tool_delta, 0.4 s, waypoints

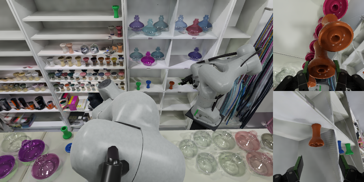R 475 997 1326, -59 69 43, -58 0 -81, 80. L -55 746 590, 25 96 12, -39 -1 92, 55. Camera 1136, 0 65 76, 100 0 0

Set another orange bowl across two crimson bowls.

R507496546507498507501 L500500500500500500460
